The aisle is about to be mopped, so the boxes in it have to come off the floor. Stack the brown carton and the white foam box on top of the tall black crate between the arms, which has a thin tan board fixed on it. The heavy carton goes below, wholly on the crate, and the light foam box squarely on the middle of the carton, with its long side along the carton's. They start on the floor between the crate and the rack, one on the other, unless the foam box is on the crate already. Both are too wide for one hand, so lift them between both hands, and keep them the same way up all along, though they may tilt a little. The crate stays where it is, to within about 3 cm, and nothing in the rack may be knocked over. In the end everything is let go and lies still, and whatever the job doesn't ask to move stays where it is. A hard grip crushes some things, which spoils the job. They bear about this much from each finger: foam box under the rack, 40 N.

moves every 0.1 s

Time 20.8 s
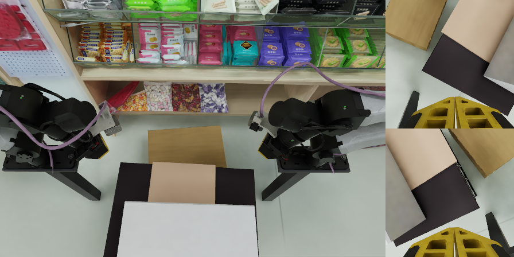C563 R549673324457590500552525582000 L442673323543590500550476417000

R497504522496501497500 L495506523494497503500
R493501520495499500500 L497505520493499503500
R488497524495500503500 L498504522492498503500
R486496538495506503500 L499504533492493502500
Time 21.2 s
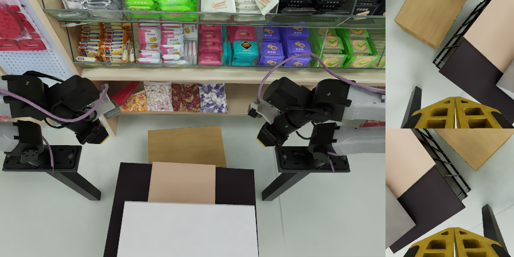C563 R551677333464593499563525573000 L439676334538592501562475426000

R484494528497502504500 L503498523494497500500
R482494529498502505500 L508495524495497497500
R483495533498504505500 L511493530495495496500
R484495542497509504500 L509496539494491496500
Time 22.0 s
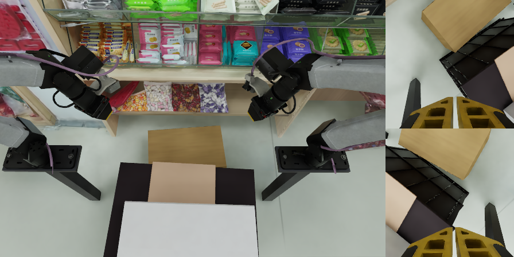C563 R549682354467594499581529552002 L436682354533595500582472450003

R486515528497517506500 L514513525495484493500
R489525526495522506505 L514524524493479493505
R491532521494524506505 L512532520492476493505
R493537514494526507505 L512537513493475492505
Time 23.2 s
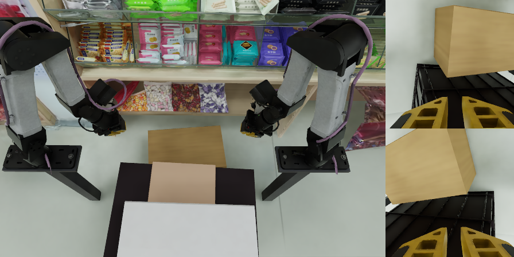C563 R551720358465594505590535475012 L438720358535594507590465525013

R491539516501529508500 L516539511498471492500
R491538516501528508506 L516539512498472491506
R490538516501527508506 L516540513498472491506
R490526516503520508500 L514528511500479492500
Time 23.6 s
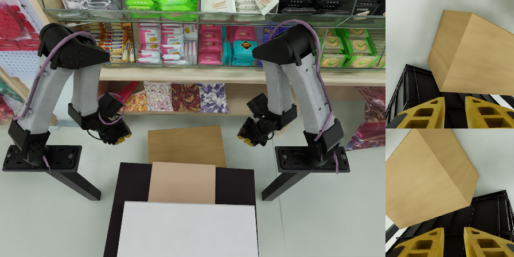C563 R551734359465593510580535451018 L440734359534593512580464549019

R491527514503518508500 L512529507500482492500
R493531511502516508500 L511533504499483491500
R496540508500517507500 L506543498497483492500
R498542505499514508507 L504545494497486492507
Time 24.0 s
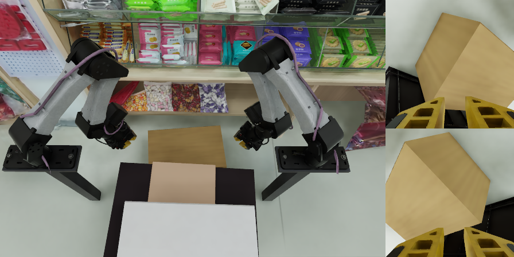C563 R550746361462591516568539439019 L442746360537591517568460562020

R497541507500512509507 L505543494498488491507
R495540507501509510500 L507541495500490490500
R496529505501507508500 L506530496500493491500
R497525501500505507500 L504526495500495492500
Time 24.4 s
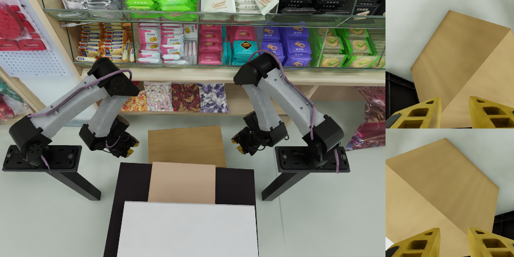C563 R549758363459589520560543433024 L443757359541589520560457568025

R497522500500504507500 L504523496500496493500
R499524499500503506500 L502525494499497493500
R502522495499503505500 L499524490498498495500
R502518493498502504500 L497521489498498496500
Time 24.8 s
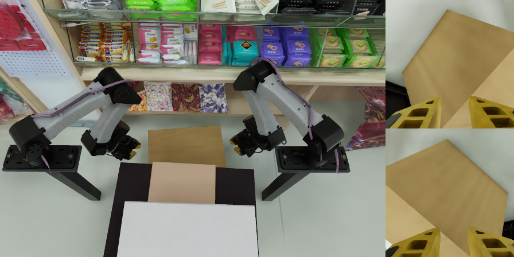C563 R548765365455586523555547431024 L445765359546586524553452570025

R501514494499501504500 L498516490498499497500
R501512494499501503505 L498513490498500497505
R502511493499501503505 L497512491498500498505
R503512492498501502500 L496514490
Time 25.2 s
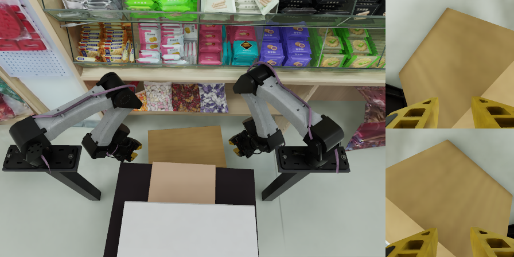C563 R547768366453585524552549430029 L445767359548584525551450570030

R503512492498501502500 L495515488498500499500
R504513492498501502500 L495516488
R504510492 L494513488497500499500
R505507491 L493509490
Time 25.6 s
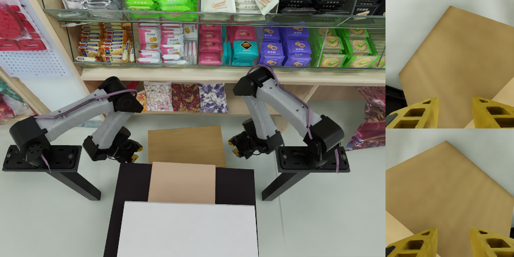C563 R547771366452584525551550430029 L446770358549584525550450571030

R504505491 L493507491
R504504491 L494506491
R504504491 L493507490
R504504491 L493507490
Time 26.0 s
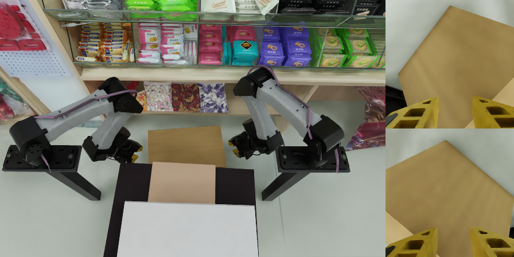C563 R547771365452584524551550429029 L445770358549583525549450571030

R504504492 L494506491
R502502496 L498503494
L501500498
hold
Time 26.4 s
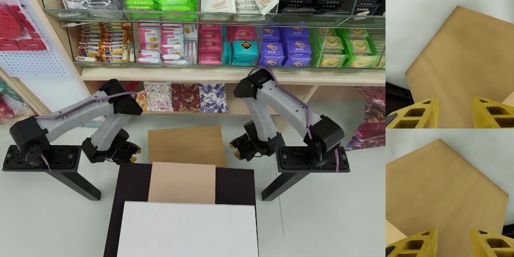C563 R548772364451584523550549429029 L444772356549584523550451572030

hold
hold
hold
hold
R499502500500500501500 L501502500498500498500
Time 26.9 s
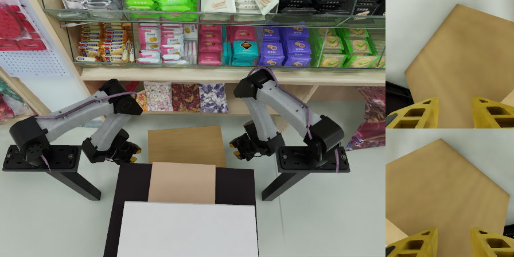C563 R548772364451584523550549429029 L444771356550584523550451572030

R499504499499500502500 L502504499496500496500
R498507499498500503500 L504506499493500492500
R498509497497500504500 L504508499489500490500
R496510496496500505505 L506509498486500486505
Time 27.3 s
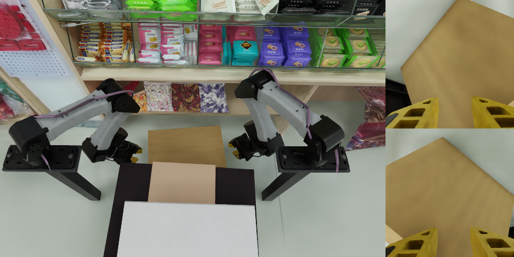C563 R547774365448582523548551429030 L446774357556581518545452575031

R496512495495501506505 L508510495484501484505
R496513494495501506505 L508511491482503483505
R496513494495501506500 L508511488480503482500
R495512493494501506500 L508510488479503482500
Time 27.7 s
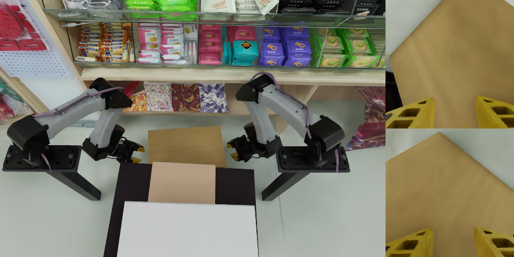C563 R546778365443579522544552427036 L448778358570571508536455582037

R495512494494501506500 L508509487479503482500
R494510495494501506500 L508507486481504484500
R494510494493501506500 L508505486482504486500
R497507493494500504500 L506502488486503491500
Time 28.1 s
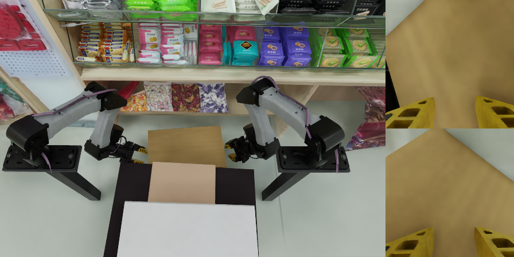C563 R543781365438576520540553425036 L451781357580560498531462587037

R496505492493500503500 L506500491490502495500
R495503492492500503500 L506499493493501497500
R494504493492500503500 L507500494495501498500
R493503494492500503500 L507500496496501498500
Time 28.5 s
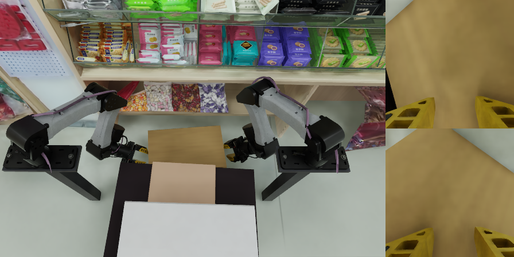C563 R542781365436574518538551423036 L453781357582557495530465589037

R492502493493499503500 L508498497497501498500
R495501493494499502500 L506497498
R497501493495499501500 L506497499
R497500494496499501500 L505497499
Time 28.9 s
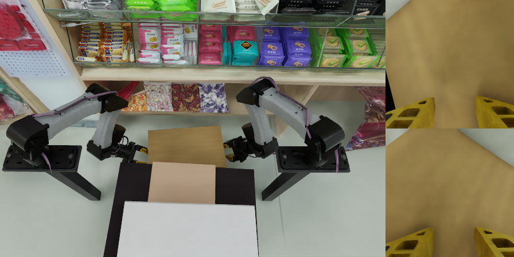C563 R541782365434574516536549421036 L453782356582557494529467590037

R497500494496498501500 L505497499
R497500494497498501500 L504497499
R497500494497498501500 L504497499
R497500495498498501500 L504498499
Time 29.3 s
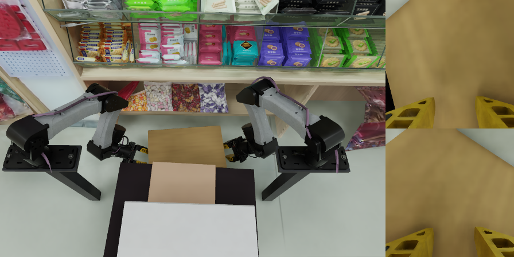C563 R541782365434574515536548420036 L454782356582557494529468590037

R498500495 L504498499
R498499496 L504498499
R498499497 L503498499
R498499497 L503498499
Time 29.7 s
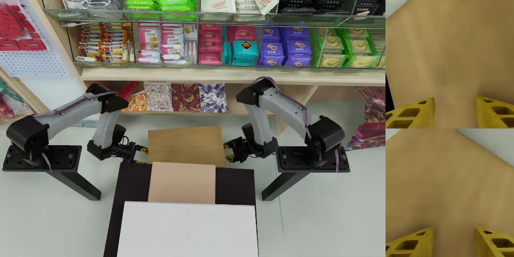C563 R540782364434574514536547420036 L454782356582557494529468590037

R498499498 L503498499
R498499498 L503498499
R498499499 L503498499
R498499499 L503498499
R498499499 L503498499
L503498499
L503498499
L503498499
L503498499
R495496501501498503500 L507494502502503497500
R490492504502497505500 L511490506504503495500
R482485507504494509500 L518483511508505491500
R474479510507492513500 L525476517511507487500
R469474512508490516500 L528470520513508485500
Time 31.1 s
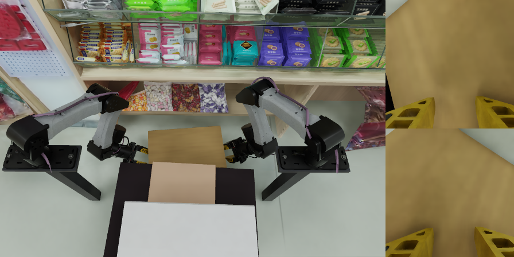C563 R540782363434574513536547419036 L454782356582557494529468590037

R464468514509489519500 L530465521514508483500
R463467512506488521500 L528464521514508482500
R462465511505488524500 L526463521514508482500
R461463511504489525500 L525461521514509481500
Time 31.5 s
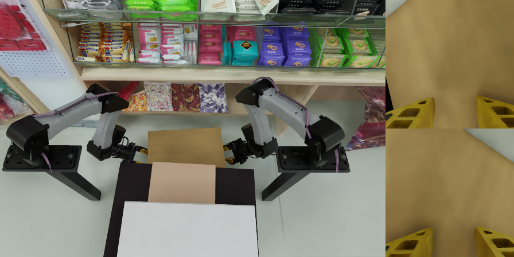C563 R539782361432573508537544418036 L453781355582557493529469590037

R461461511503489527500 L525460522514509481500
R461460513503490528500 L525458524515509480500
R462460515504490528500 L525457524515509479500
R463460515504490528500 L526455525516510478500
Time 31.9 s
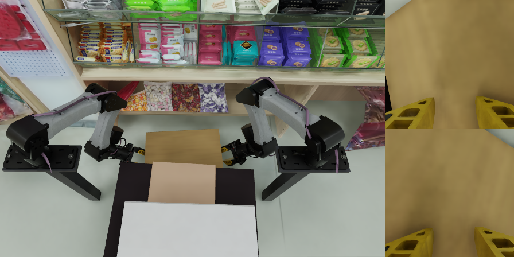C563 R537780358426568501535540415036 L451781354581558493529471591037

R465460515504491528500 L527454525516511478500
R466460514504491527500 L528453525517511477500
R467460514504491527500 L528452525517512476500
R469454515506491525500 L530444527518512476500
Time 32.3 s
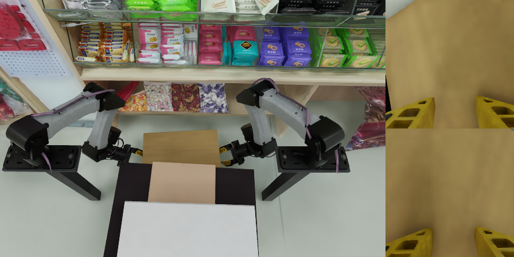C563 R534778356420559494532535412036 L448781352581559493528473592037

R469448516508491524500 L531437528519512477500
R471451520511492522500 L534439530520512477500
R471456525514494520500 L537444535520512476500
R470455532517495518500 L536447534520511478500
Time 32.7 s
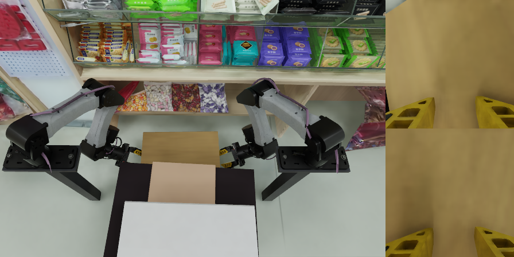C563 R534775352417555489532531411036 L448776351581558492529472592037

R469451535519495517500 L535444532520511479500
R469452536519495517500 L536444533520511479500
R468456539520496517500 L535449533520511478500
R468461541520496518500 L535455532520511478500
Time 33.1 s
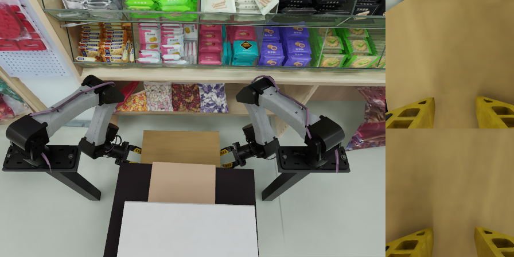C563 R534772350418555487534529410036 L448773352581558492529471591037

R469463540520496518500 L534457530519510479500
R468463542521496518500 L534457530519510479500
R468463541521496518500 L534457530519510479500
R468463541520496518500 L534457531519510479500
R468463542521496518500 L534458531519510479500
R468456542522496516500 L535450532520510480500
R467449542523496514500 L536443533521510482500
R467450543523496515500 L536444534521510482500
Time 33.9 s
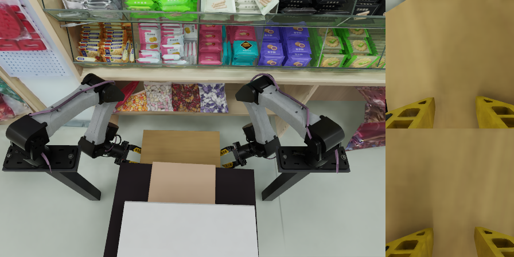C563 R534768349418556485535527410036 L448770352580559492530472591037

R465444547526497513500 L538436536523510484500
R467452547526498513500 L537444535523509483500
R466456549526498514500 L538448536523510482500
R464449550527498514500 L539442536523510483500
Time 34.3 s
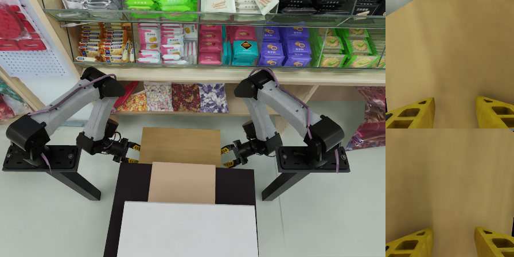C563 R534764349420559485537527411036 L448765352578562493532471590037

R465453550527498514500 L538445534522510482500
R464454550526498515500 L539446534521510481500
R464461550526498517500 L539454532520510480500
R464450549525498516500 L538443530519510481500
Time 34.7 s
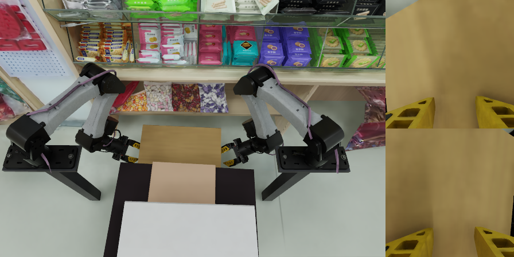C563 R534761349422561486537527411036 L448762354576565494532470590037

R464450548525498516500 L538443529519510481500
R463451549525498517500 L540444531519510480500
R464460548525498518500 L540454530519511479500
R464450547524498516500 L539443528518510480500
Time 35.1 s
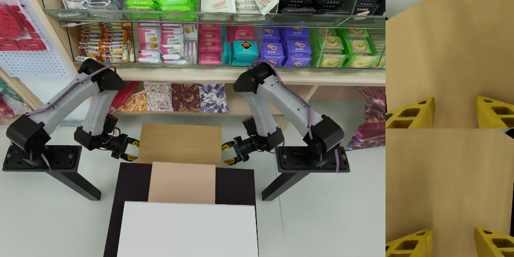C563 R534757349423563486538527411036 L448758354575566495532470590037

R464449547524498516500 L539443528518510480500
R463451548525498517500 L541444529519511479500
R463460548524498518500 L540453528518511478500
R465450547522498517500 L539443527516511479500
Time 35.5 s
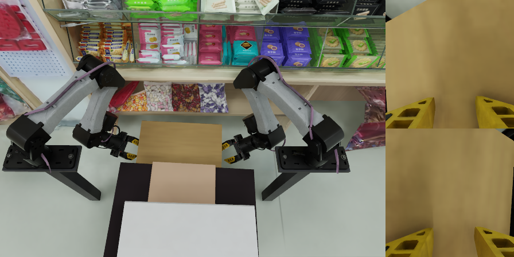C563 R534753349424564486538526411036 L448755354574567495533470590037

R464450547522498518500 L539442527516511479500
R463451548522498518500 L541444528517511478500
R464445547521498518500 L540437528515510478500
R465449546521498518500 L539442526514511478500
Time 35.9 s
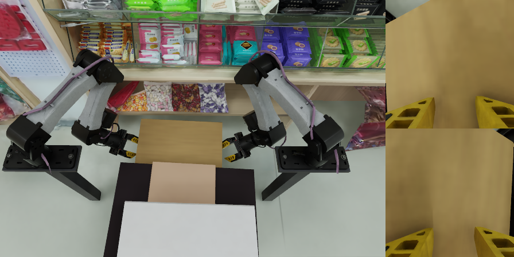C563 R534748350425565485538524411036 L448750355572569495533472590037

R464451547522498519500 L540443527515511477500
R466447546520497519500 L538439526514512477500
R466451546520497519500 L538444525514512476500
R466453546521496519500 L538445526515512476500
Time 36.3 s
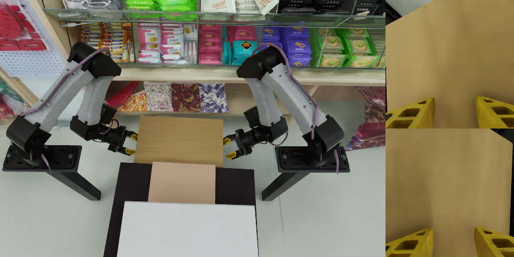C563 R534743350426566485538522410036 L448745355572570494533475591037

R467448545519494520500 L536439525513514475500
R467452542519494520500 L536443522513514475500
R468448540519493521500 L536439522513515474500
R470450537519492522500 L535441519513516473500
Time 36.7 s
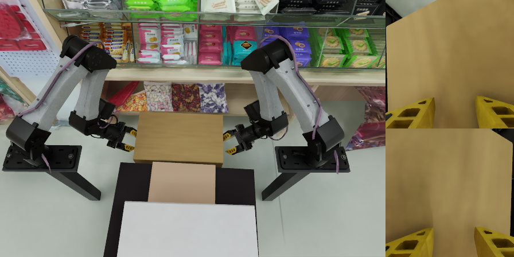C563 R534739353426566485538522410036 L448741358571570494533475591037

R470454533518492522500 L536445515512516474500
R469457532518493522500 L536448514512516473500
R469462531518494521500 L536452513512515474500
R469463531518494521500 L535454513512514474500
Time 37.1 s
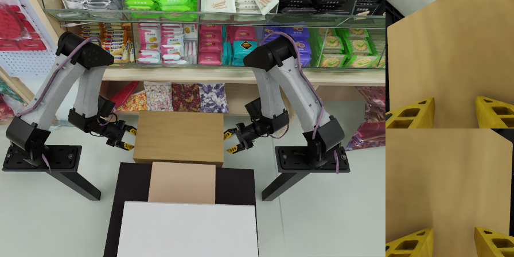C563 R534737353426565484539522411036 L448739358571570492535475590037

R469463532518494521500 L535454514512514474500
R468463533519494521500 L535454515512513474500
R468463533519494521500 L536454515512513474500
R468463533519494521500 L536454516513513474500
R468463533519494521500 L536454516513513474500
R470456532518493522500 L534446515512514472500
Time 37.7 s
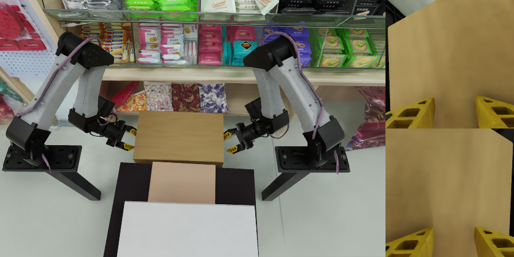C563 R534737353426565484540522411036 L448739357571570491536475590037

R472449531518492523500 L532438514512515471500
R475435530517490526500 L530423512511517469500
R475441531517491525500 L530429513512517470500
R477436528516490526500 L527424510511518469500
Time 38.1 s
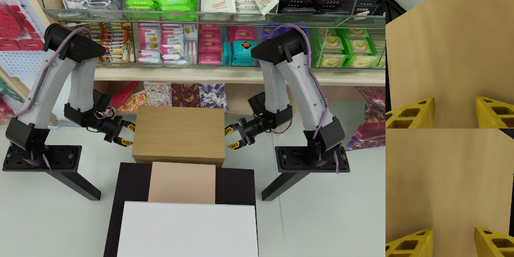C563 R534729355423562483540526412036 L448730359574566490537472589037

R480429524515488527500 L525418506510519467500
R479436521514489526500 L525425503509518469500
R482430520514488527500 L522419502508518468500
R483427517514488527500 L521415500508518468500
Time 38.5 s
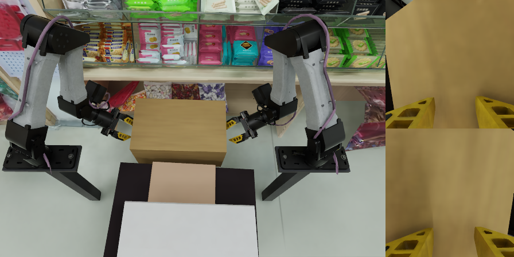C563 R534717356419555480542530414036 L448718359578561487539469586037

R483434514513489525500 L521423498508517469500
R484429514513490525500 L519418498508517468500
R486426511512490525500 L518416496507517469500
R486435510511491523500 L519424495507516470500
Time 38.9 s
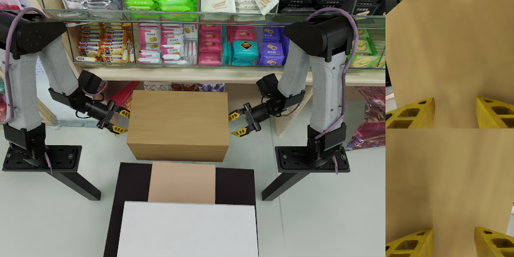C563 R534704357416549477543536417036 L448705360582555483541464584037

R487429510511491524500 L518418496507515470500
R487427506509491523500 L516415491504515470500
R487436507508491521500 L516424491503514472500
R488430507507492521500 L516418493503513471500
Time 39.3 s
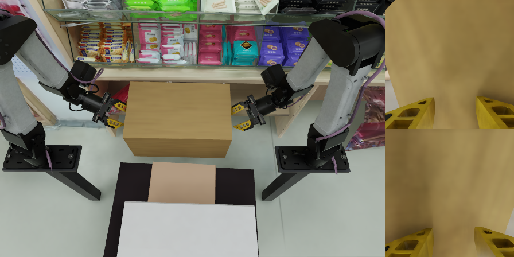C563 R534691355414543474544540419036 L448692358584550479543461581037

R489428504505492520500 L515415491501513472500
R489437506506493519500 L515424494502512473500
R490431505505493520500 L514417494502511473500
R490436492502489517500 L514422481498515475500
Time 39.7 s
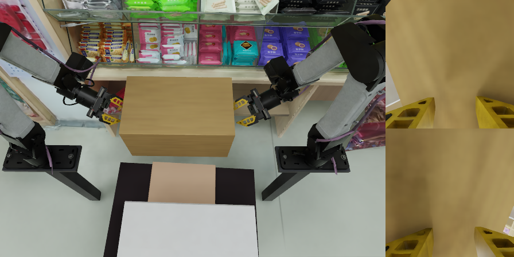C563 R534680353413539470546540420036 L448682355585546474545461580037

R490445494503491516500 L514431483499513476500
R491446482501488515500 L514432472497516477500
R490456473499486513500 L514442463496518479500
R490460466499484512500 L514446456495519480500
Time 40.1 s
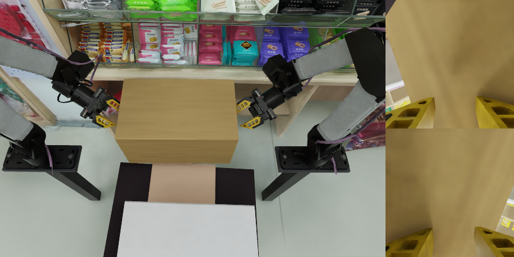C563 R535672343418537456556534425036 L448673345580544459557467575036

R489465474501487513500 L515450465497515479500
R488469476503489515500 L516454467499513478500
R487473476506490517500 L516459467500512476500
R487476477506491518500 L516462469500511475500
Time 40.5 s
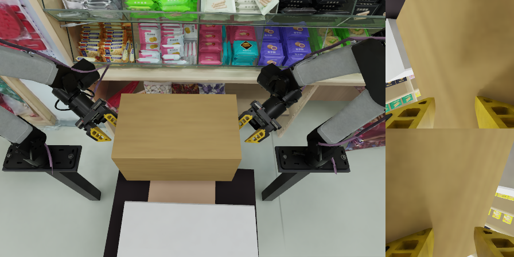C563 R536670329427537442568531434035 L447671331571543445569469566036

R486480478506492519500 L517468470500509475500
R484485480506494520500 L517473471501508475500
R483492487506496519500 L517481478501507476500
R482497497506498517500 L518486490500505478500
